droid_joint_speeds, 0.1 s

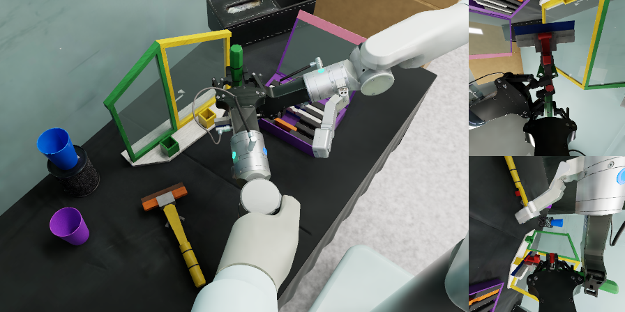R joints 68 44 -90 -106 -18 18 10, 508 34 211, 65 67 -35, 25 24 94, 12. L joints -90 41 125 -101 103 41 -22, 531 19 288, 72 -68 9, 69 73 0, 22. Camera 213 419 840, 33 -40 -86, -78 -63 0

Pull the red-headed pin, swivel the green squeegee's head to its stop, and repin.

[0.02, -0.15, -0.04, 0.19, -0.08, -0.05, -0.02, 1.00, 0.00, 0.00, 0.00, 0.01, -0.01, -0.01, 0.00, 1.00]
